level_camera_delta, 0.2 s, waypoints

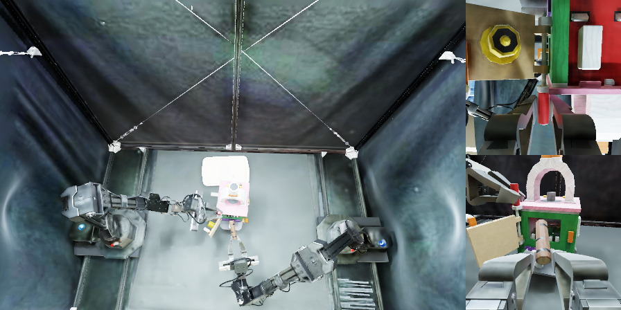R 30 1138 188, -15 11 98, 99 0 16, 17. L -29 1083 272, 98 17 -10, 10 0 100, 9. Camera 1254, 2 90 44, 100 -2 0

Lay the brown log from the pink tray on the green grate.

R499498504500501501483 L500500500500500500491
